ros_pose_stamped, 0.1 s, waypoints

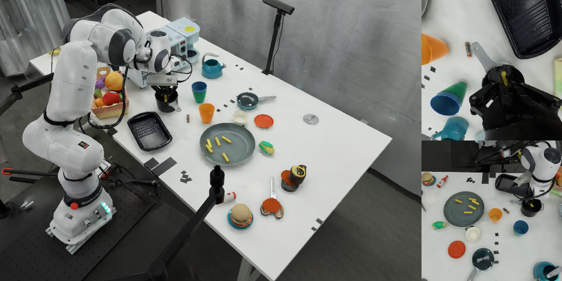R 621 172 76, 0 1 -100, -55 84 1, 11. Camera -273 -717 1110, 56 39 -74, 57 -82 0
pose: {position: {x: 0.6214, y: 0.1723, z: 0.0760}, orientation: {x: -0.287, y: 0.958, z: 0.006, w: 0.001}}
gripper: {position: 0.0111}

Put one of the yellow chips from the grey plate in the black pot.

pose: {position: {x: 0.6287, y: 0.1756, z: 0.0601}, orientation: {x: -0.288, y: 0.958, z: 0.001, w: 0.000}}
gripper: {position: 0.0000}
